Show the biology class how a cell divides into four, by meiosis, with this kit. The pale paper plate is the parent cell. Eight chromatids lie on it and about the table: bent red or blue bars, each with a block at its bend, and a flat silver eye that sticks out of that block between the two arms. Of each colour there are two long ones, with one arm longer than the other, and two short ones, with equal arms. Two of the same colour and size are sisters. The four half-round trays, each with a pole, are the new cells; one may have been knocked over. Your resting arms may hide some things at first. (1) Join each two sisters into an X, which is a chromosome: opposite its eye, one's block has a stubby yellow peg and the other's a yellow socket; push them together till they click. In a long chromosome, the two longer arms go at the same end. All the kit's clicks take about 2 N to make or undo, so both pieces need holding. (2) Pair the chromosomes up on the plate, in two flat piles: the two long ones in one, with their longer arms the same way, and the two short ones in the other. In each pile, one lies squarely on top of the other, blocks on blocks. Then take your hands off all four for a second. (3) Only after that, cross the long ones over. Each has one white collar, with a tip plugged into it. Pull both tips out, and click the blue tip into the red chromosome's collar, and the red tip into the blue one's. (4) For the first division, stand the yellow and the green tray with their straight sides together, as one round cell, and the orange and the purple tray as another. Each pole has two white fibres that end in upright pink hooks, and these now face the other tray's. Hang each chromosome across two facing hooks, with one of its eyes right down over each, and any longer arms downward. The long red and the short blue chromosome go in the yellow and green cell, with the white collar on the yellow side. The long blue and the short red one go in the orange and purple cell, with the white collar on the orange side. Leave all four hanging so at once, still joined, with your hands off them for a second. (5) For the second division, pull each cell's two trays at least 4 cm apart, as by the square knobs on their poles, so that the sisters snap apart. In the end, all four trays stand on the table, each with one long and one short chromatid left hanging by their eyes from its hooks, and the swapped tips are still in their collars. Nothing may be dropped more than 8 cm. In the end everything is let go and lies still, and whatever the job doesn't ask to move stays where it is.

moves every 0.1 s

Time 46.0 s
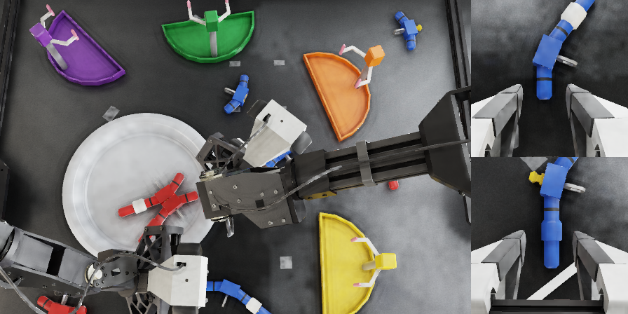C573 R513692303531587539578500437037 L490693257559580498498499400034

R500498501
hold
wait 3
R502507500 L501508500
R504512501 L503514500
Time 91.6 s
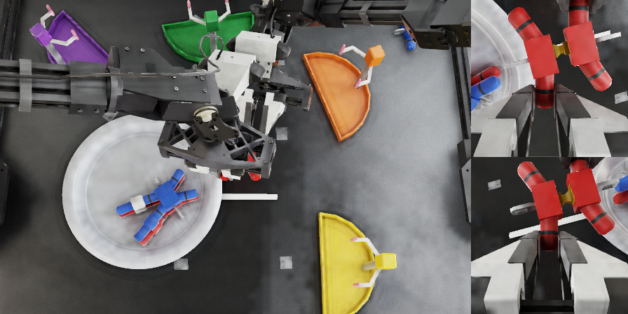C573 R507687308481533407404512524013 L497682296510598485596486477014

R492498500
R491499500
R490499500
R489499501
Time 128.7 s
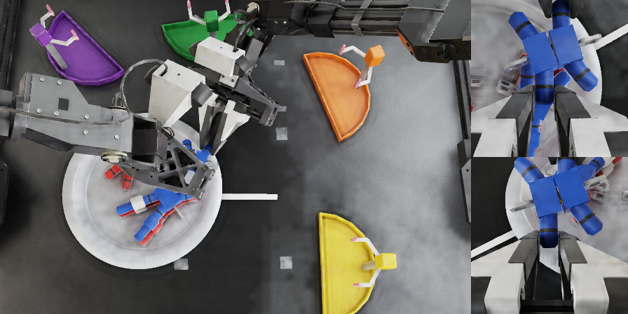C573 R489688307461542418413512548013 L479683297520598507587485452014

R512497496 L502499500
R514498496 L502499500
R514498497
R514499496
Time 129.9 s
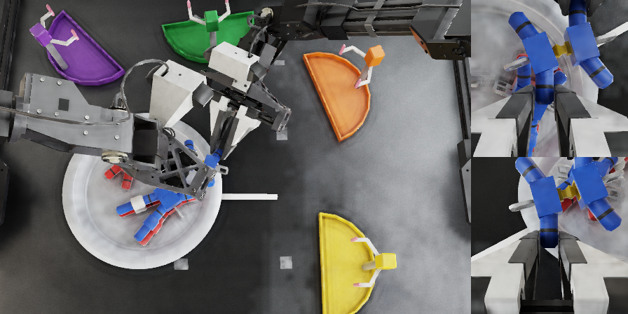C573 R493688305459542419414511550013 L480682297521598506586485452014

R502497501
R503498501
R503498500
R502498501
R502499501
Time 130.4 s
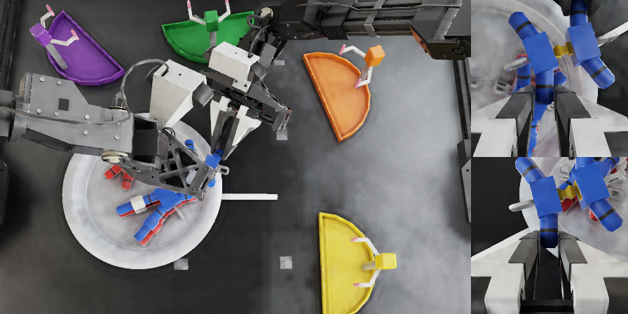C573 R494688305460542419414511549013 L480682297521598507586485452014

R501498501
R500498501
R500498502
hold
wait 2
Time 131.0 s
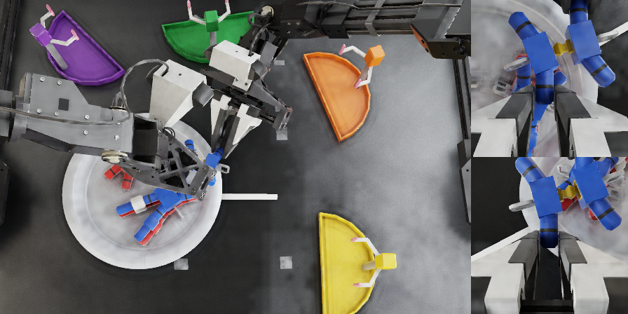C573 R494688306459542419414511549013 L480682297521598507586485452014

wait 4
R499500500
R498500501501500501490
R497500502
R496500502
R495500503
R494500503
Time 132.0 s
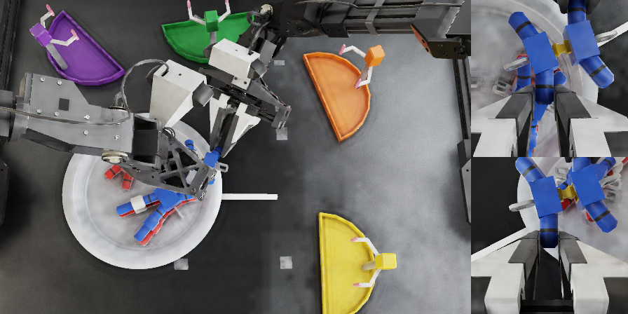C573 R493687306459543419413510549013 L480682297521598507587485452014

R494501503
R493501503
R491501503
R490501504
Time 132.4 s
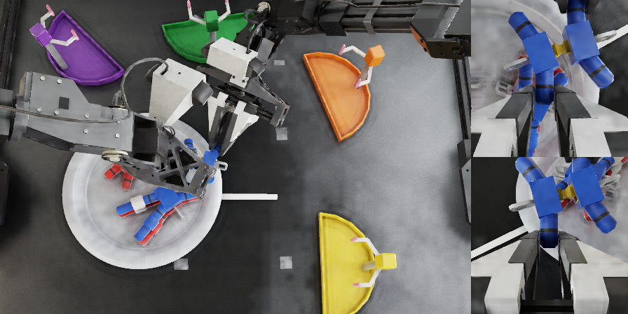C573 R493687307460544419413509548013 L480682298521598507587485453014

R488501503
R486501503 L501500498
R488500503 L501500498
R491499501 L501500498
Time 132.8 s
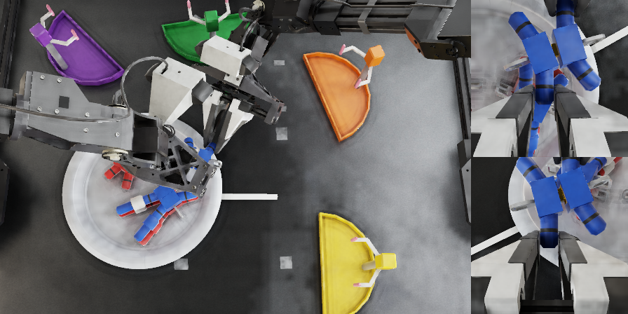C573 R491687308460544419413509548013 L480682298521598507587485453014

R493500500 L500500498
R493500500 L500500498
R494500500 L500499498
R494501500
R495501500
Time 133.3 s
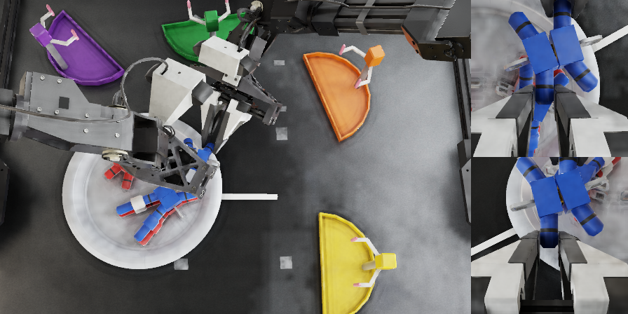C573 R490687308460543419413509548013 L480682298520598507587485453014

R496500501
R497500501
R497499500 L502499499
R497499501 L502499499
R498499501 L502499499
R498500501499501501490 L502499499
R499502500498501502490 L502499499
R499502501 L502499499
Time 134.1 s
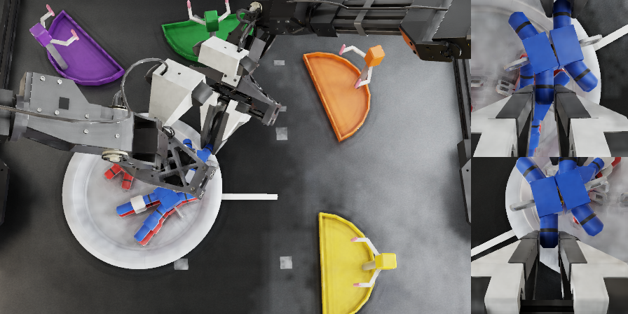C573 R489688307460542419413509548013 L479682298520598507587485453014

R499503501 L502499500
R499502502 L502499500
R498502501 L502499500
R498501503 L503499500
R497499503 L502499500
R497498502 L502499500
R497497503 L502499500
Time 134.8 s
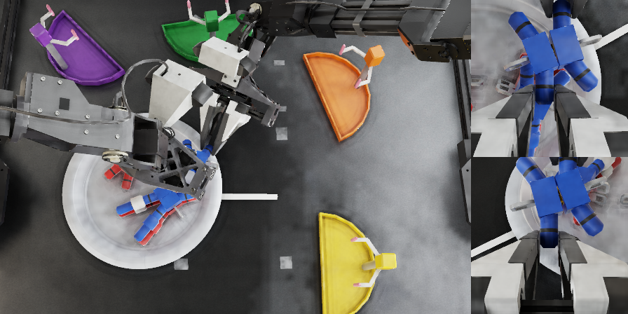C573 R489688307460541418413509548013 L479683297520598506587486453014

R498498503 L502499500
R497497503 L503499500
R497497503 L503499500
R498498503 L502499500
R497498503 L503499500
R498498503 L502499500
R497497503 L502499500
R497497503 L502499500
R499499503 L502499500
R501500502 L503499501
R500501504 L502499500
R500502503 L503498500
R500502503 L502499500
R499502504 L502499500
R498501503 L503498500
R498499504 L503499500
R498498503 L503499500
R498497503 L502499501
R497497503 L502499500
R498498503 L502499500
R498498503 L503499501
R498498503 L502499500
R497497503 L502499501
R497498502 L502499500
R497497503 L502499501
R498497502 L503499500
R497497503 L502499500
R503498501 L502499500
R507498499 L502499501
R512499496500501501490 L503499501
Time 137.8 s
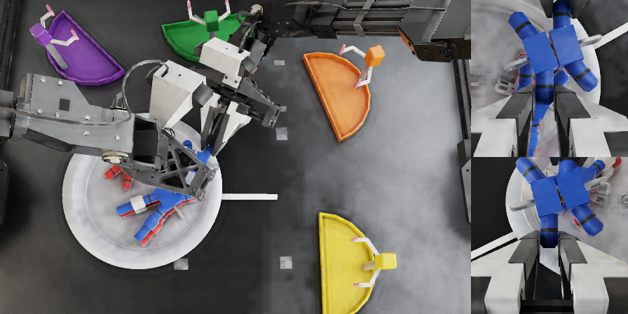C573 R490688307459540418413509548013 L480683297520598506587485452014

R515499496 L502499502
R514499497 L501499503
R515500497 L499499503
R515500498 L497500503
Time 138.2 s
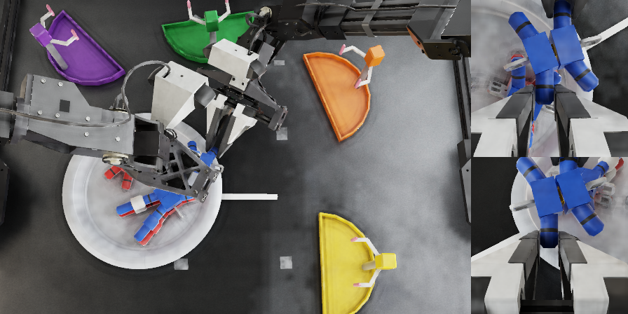C573 R492687306456539419414508550013 L481682297522597506586483452014

R516501497 L497501503
R513502497 L496502502
R510503499 L495502503
R508502499 L494502502
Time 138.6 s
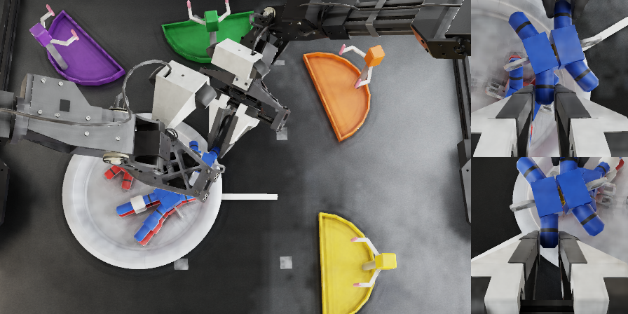C573 R492687306455539419414508551013 L482682297523597506586483451014

R506502500 L494502503
R506502499 L495502502
R507503499 L495502502
R507503499 L496502501
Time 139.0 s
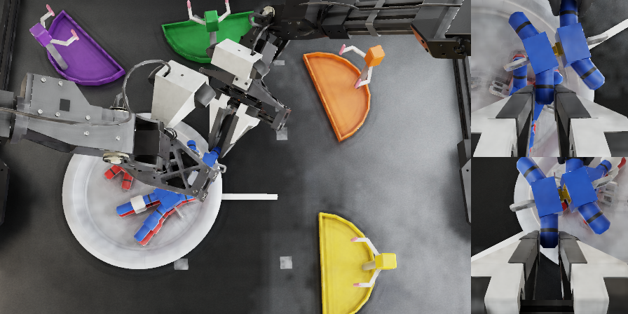C573 R493687306457540419414508550013 L481682297521597506586484452014

R505502499 L498501501
R505502499
R506502499
R505501499
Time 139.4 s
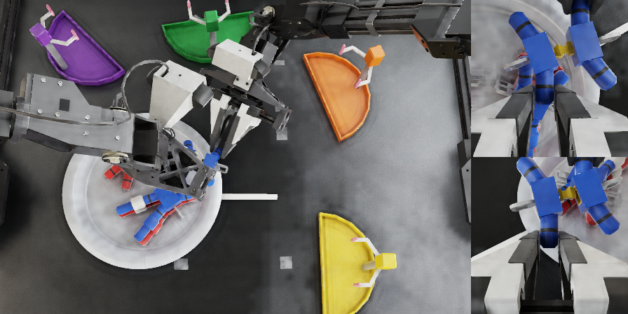C573 R493687306458540419413509549013 L479683297520598506587485452014

R503502500 L502498500
R502502500 L502498499
R502502501 L502498499
L502498500
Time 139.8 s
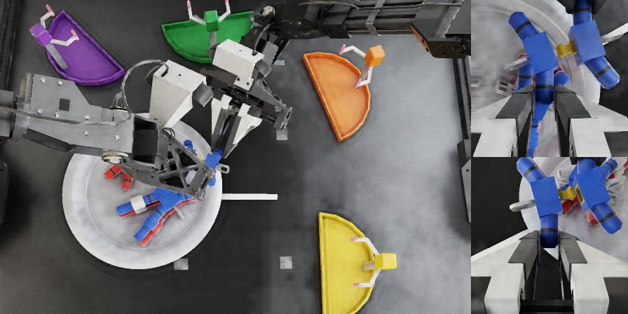C573 R494687306458540419413508549013 L480683297520598506587485452014

L502498499
L502498499
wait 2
L502498500
hold
R498500501499500502490
R496502501498500502490
R495503501
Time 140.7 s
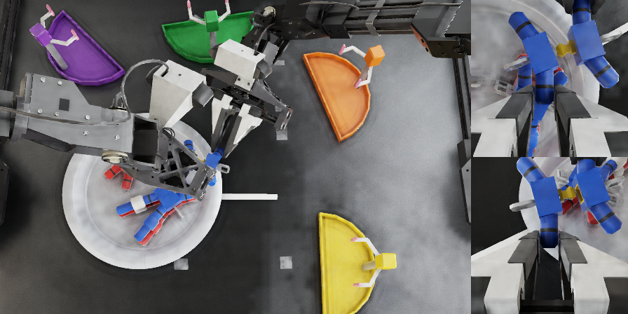C573 R494687306458539418413508549013 L480683297521598506587485452014

R495502502
R494502503
R494501503
R494501503
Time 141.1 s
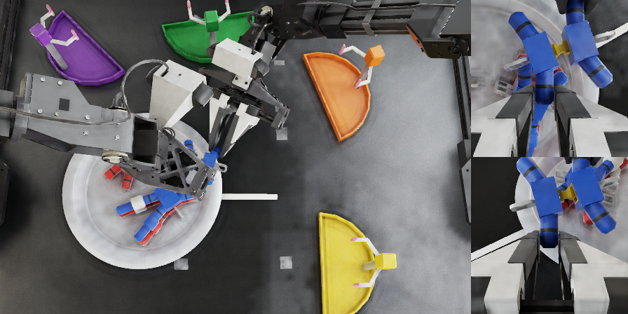C573 R492687306458539418413507548013 L480683297521598506587485452014

R494501503
R493501503
R492501504
R490500503
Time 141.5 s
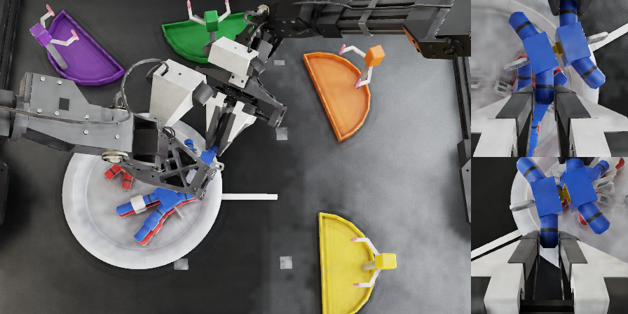C573 R491688307458539418413507548013 L480682298521598507587485452014

R489500503
R491499503
R494501502
R495501502
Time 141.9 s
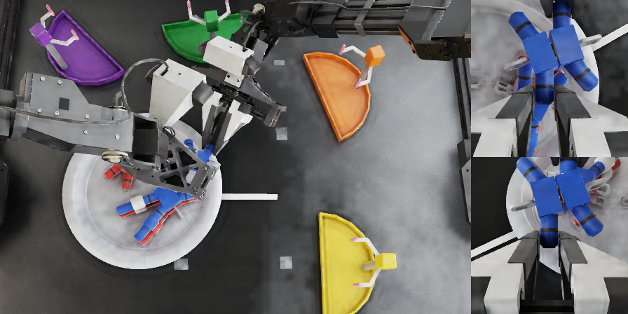C573 R490688307458539418412508548013 L480682298521598507587485453014

R495500502
R495500502
R495500502
R496500502
R496500502
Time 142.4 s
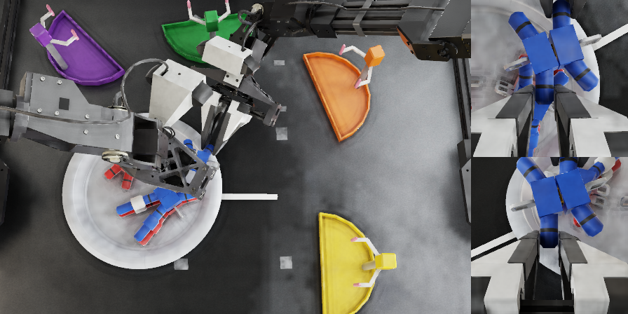C573 R490688307459538417412508547013 L480682298520598507587485453014

R497500502
R497499501
R498498500500502501490
R498497500
R498497500
R498497501
R497497501
R496497501
R496498501
R496499502
R496500503
R496499502
R496500503
R496499502
R496500503
R496499502
R496499502
R496500503
R496500503
R496499502
R497499501
R499498500
R499497500
R498496499
R498496500
R497496500
R496497502
R496498502
R496499502
R496500502
R496500502
R496499502
R496500502
R496499502
R496499503
R496499503
R496500503
R496500502
R496500502
R496500502
R501500500
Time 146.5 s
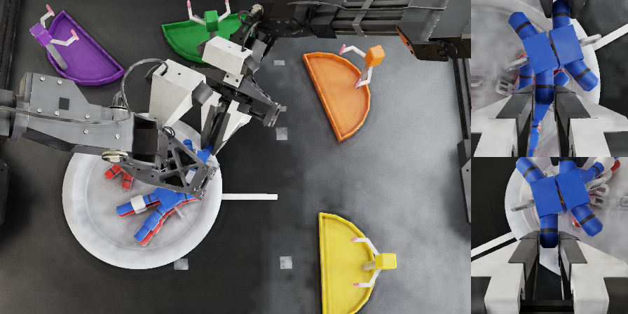C573 R489688307458538417412507548013 L479682298520598507587485453014

R506500497
R510500496
R513500495
R513501496
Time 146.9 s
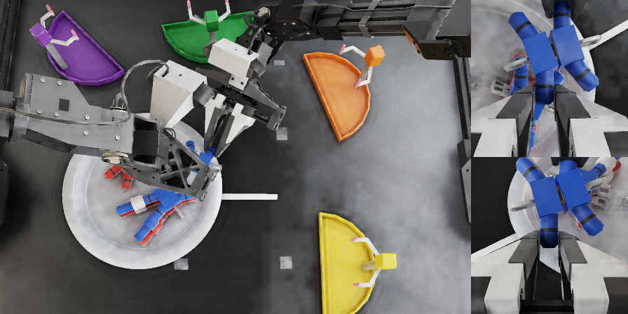C573 R491687306456537418414507550013 L481682297522597506586484452014

R513502497 L498501502
R514502497 L497502502
R515503496 L497502502
R511502497 L495502502
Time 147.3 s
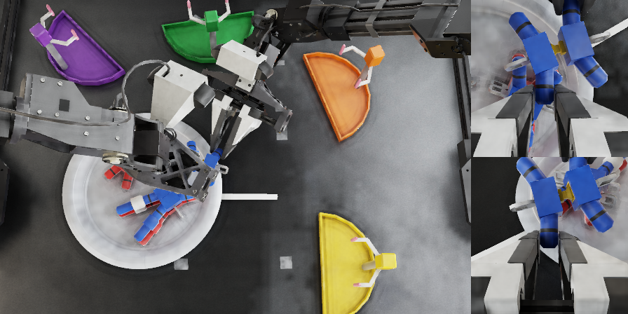C573 R494688306456538419414507550013 L481682297522597506586484452014

R505502499 L497502502
R500499499 L497502502
R498498500 L498502502
L498501502
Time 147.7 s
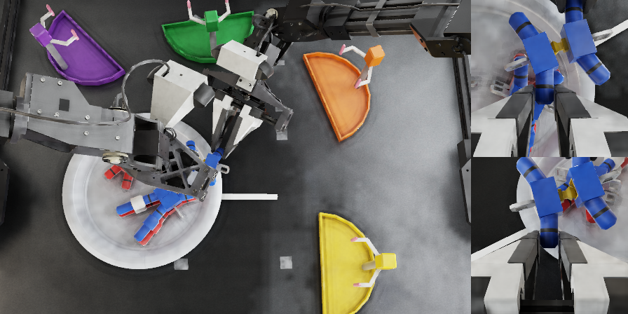C573 R493688306456538419414507550013 L480682297521597506586484452014

L498502501
R501501498 L498501501
R501501498
R501501498
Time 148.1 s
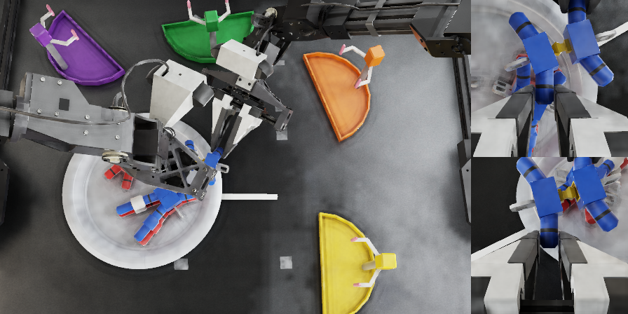C573 R493688306456538419413507550013 L480682297521598506587485452014

R501501498
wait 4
R499500500
R498499500
R497499502
R496498502
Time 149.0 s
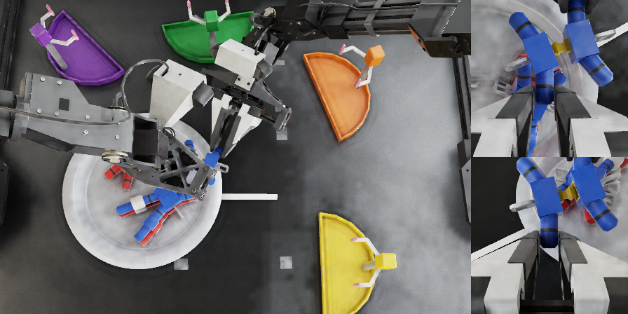C573 R493688306457538418413507549013 L480682297521598507587485452014

R496499502
R495499502
R496499502
R495499502
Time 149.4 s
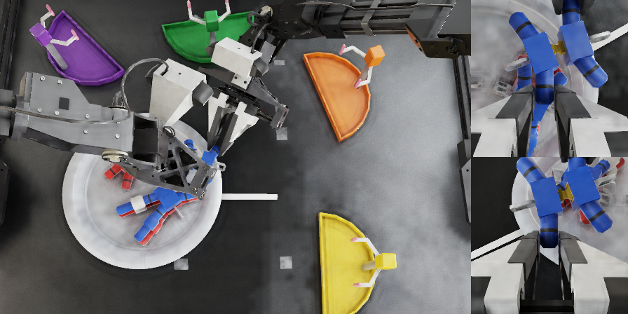C573 R492688307457538418413507549013 L480682298521598507587485453014

R494499502
R493498503
R492498502
R491498503 L501500498
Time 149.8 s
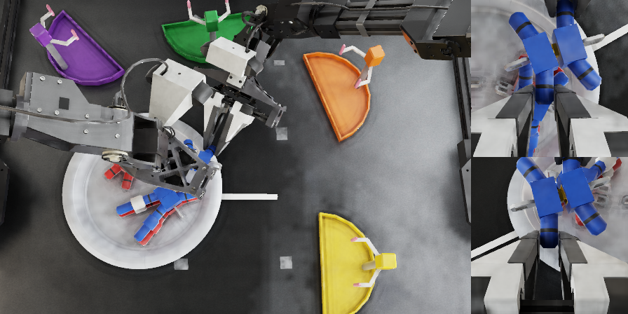C573 R490688307458538418413507549013 L480682298520598507587485453014

R493498503 L501500499
R496498502 L501500499
R496498502
R497498502
R496497502
R497498502
R497498502
R497497502
R497497502
R497498501
R498498501
R497498501
R498498502
R498498501 L502499500
R497498501
R497497501
R498498501
R498498502
R497498502
R498498501
R498498501
R498497501
R499496501499502501490 L502499500
R499496501
R499494501
R498494501
R497495501 L502499499
R497496500
R497496501
R496497501
R496498501
R496498501
R496498502 L502499499
R496498502 L502499500
R497498501 L502499500
R497497501 L502499500
R497497501
R497497501 L502499499
R497497501 L502499499
R498498502 L502499500
R500498502 L502499500
R500498503 L502499500
R500497504
R499498505 L502499500
R499498504
R498497503
R497497503 L502499500
R497497501
R497498501
R497498501 L502499499
R497498501
R497497501
R497497501 L502499500
R497497501 L502499499
R497497501
R497497501 L502499500
R496497502
R497498501
R497498501 L502499499
R497497501 L502499500
R497498501 L502499500
R496497502 L502499499
R497498501
R502498499 L502499499
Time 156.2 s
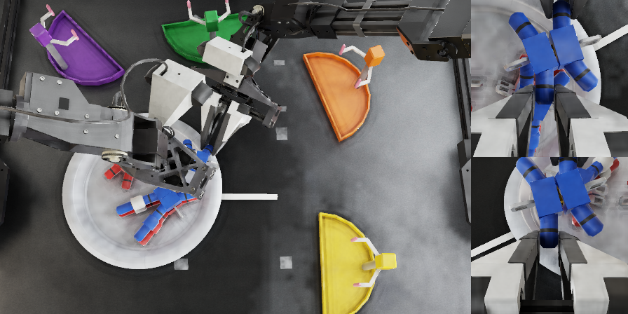C573 R489688307458538418413508548013 L479683298520598507587485453014

R506498497 L502499500
R506498497 L502499499
R509498497
R511499496
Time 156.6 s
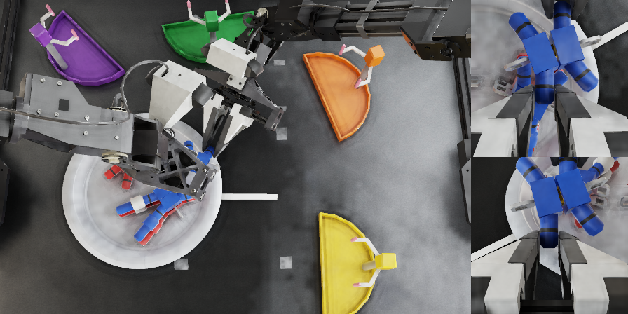C573 R490688306456537418414507550013 L480683297521598506586485452014

R512498496
R512500496
R513500497 L498500502
R515501496 L498501501
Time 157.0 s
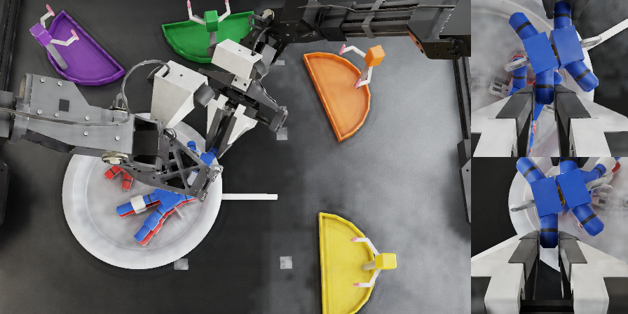C573 R491687306454536419415507552013 L481682297522597506586483452014

R515501495 L497501502
R513501496 L497502501
R512502497 L495503501
R512503497501497499490 L495503501
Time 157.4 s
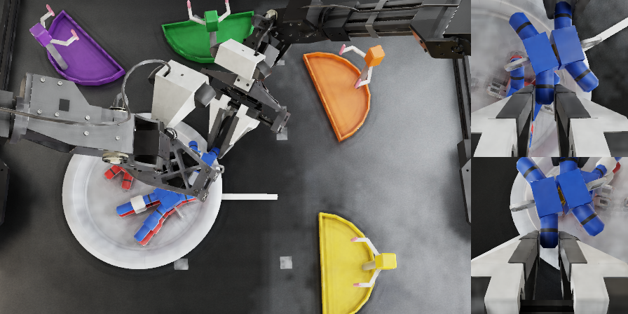C573 R492687306453536420415507553013 L481682297523597506586483452014

R511502497501497499490 L495503502
R511502497501497499490 L495503501
R511502497501497499490 L495503502
R511502497501497499490 L495503502
R511503497501497499490 L495503502
R511503497501497499490 L495503501
R508503498501495500490 L495503501
R505502499501494500490 L495503501
R498501501501495500490 L497502501
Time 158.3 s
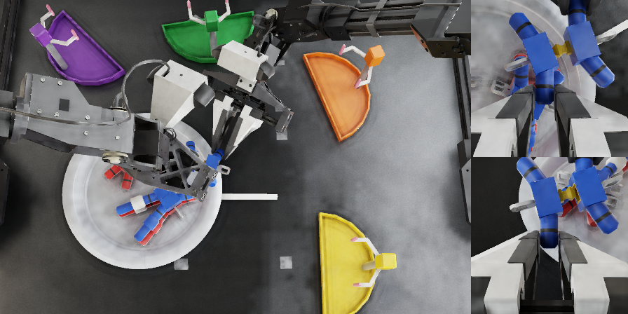C573 R493687306457538418413506549013 L480682297521598506586484452014

R493501502500495501490 L498502501
R495502502500497500490
R495501502500497500490
R493501502500497500490
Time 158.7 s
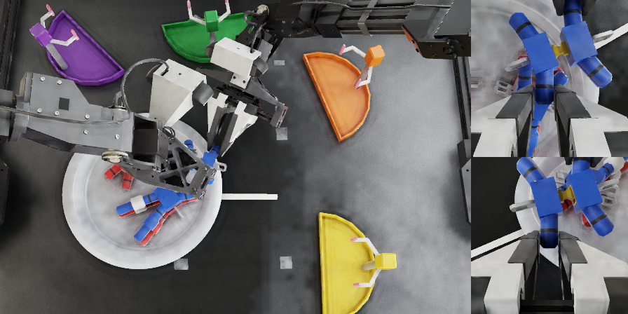C573 R492688307460538417411506545013 L480682298521598507587485452014

R494501502
R492499502500498501490
R491498502500497502490
R493498501
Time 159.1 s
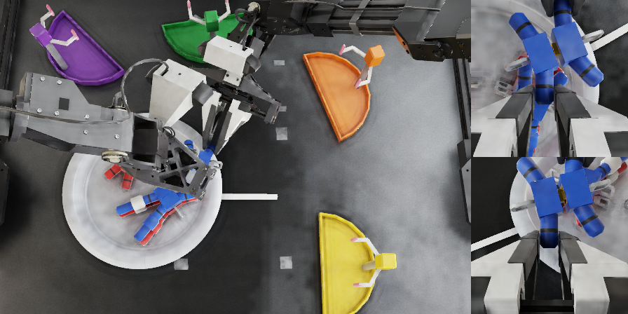C573 R490688307462538416410505543013 L480682298521598507587485452014

R495498501
R496498500
R498499500
R498499500
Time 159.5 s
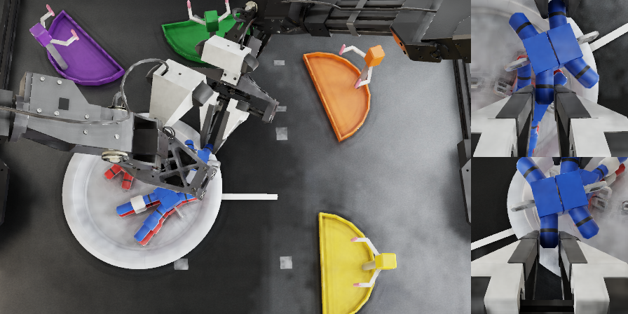C573 R489688308463538415409504542013 L480682298521598507587485452014

R498499500
hold
R498499500
hold
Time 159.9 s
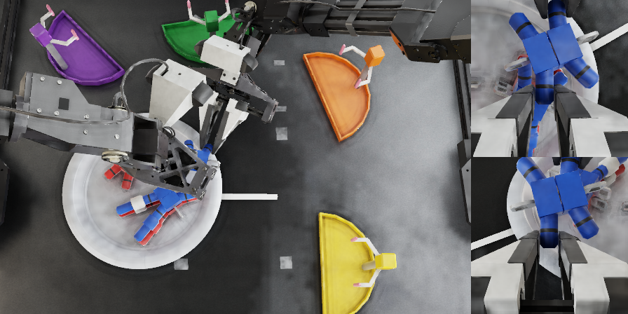C573 R489688308463538415409504542013 L480682298521598507587485452014

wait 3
R499499500500500500514
R499499499500500500510
R500499500500500500507
R502502498
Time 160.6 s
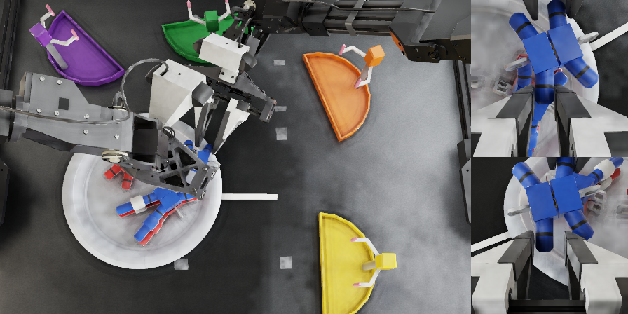C573 R488687308462537415410504542023 L480682297521598506587485453014

R502502499
R502502499
R502502499
R502501499
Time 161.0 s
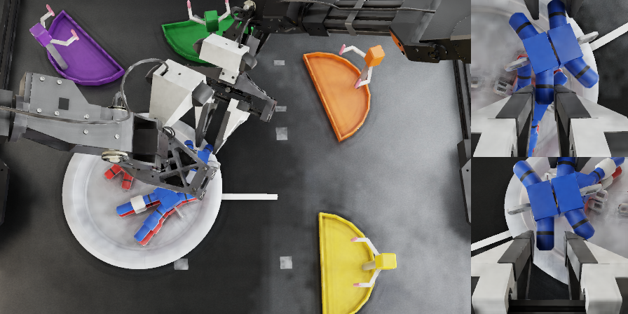C573 R489687308462537415409504542023 L480682297521598506587485453014

R503499503
R504498506
R507494514
R510491522
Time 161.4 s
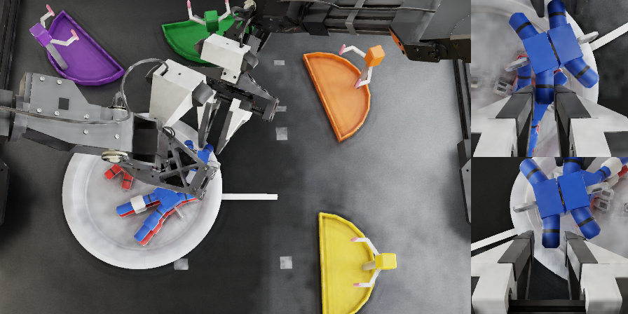C573 R490687308464537414409505540023 L480682297521598506587485453014

R507491521 L492498502503503499490
R503492515 L484497505506505497490
R500493508 L472496507510508495490
R499494504 L464497509512511494490
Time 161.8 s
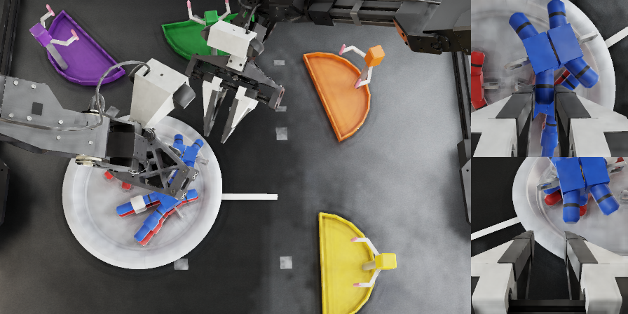C573 R492687312464537415409506541023 L473681300526596513583485446014

R498493503 L473498505509508496490
R498494503 L472500506509508496490
R499496502 L466502508511510496490
R500498502 L471501507510509496490
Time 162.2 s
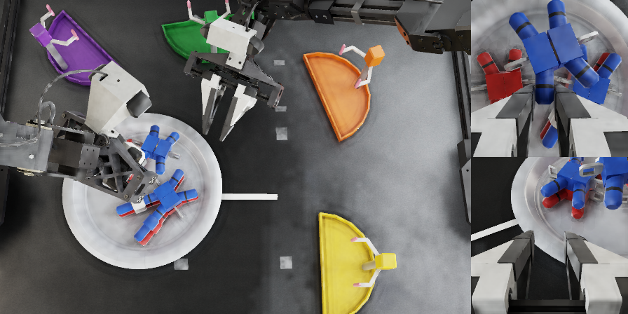C573 R491685313463537415409504541023 L463680302533592521576487436014

R500499502 L470504507511509496490
L466507508512510496490
L471508507510509497490
L475513506510509497490
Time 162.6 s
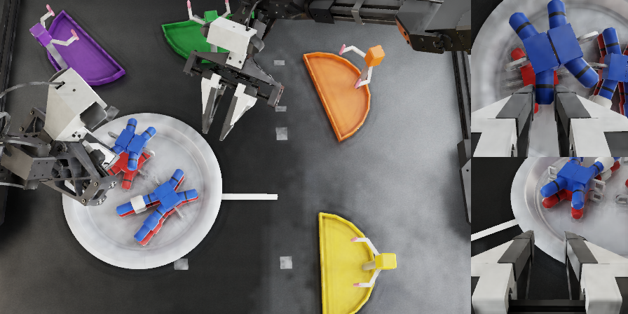C573 R491685313463537415409504541023 L454681305542586528568491427014

L477517506510509498490
L479518505509509498490
L484518504508508499490
L489517503507506500490
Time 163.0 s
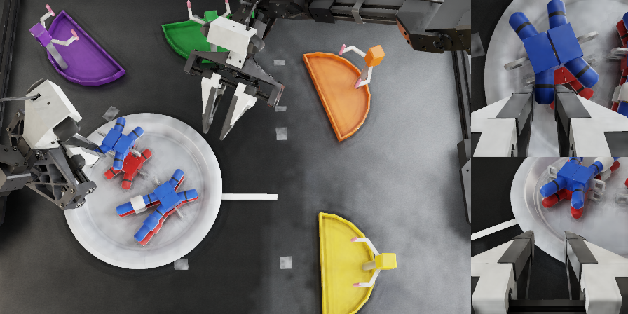C573 R491685313463537415409504542023 L448685306549581533562494422014

L491516501506506501490
L491516501505505502490
L493515501504503503490
L494515502503502503490
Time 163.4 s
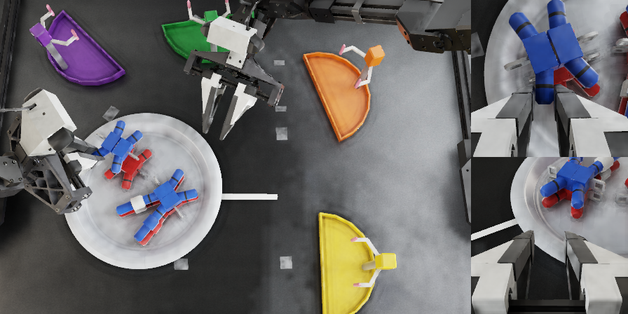C573 R491685313463537415409504542023 L447688306552578534559496419014

L494515502503502503490
L494515502503502503490
L494513501502502504490
L494510501502502504490
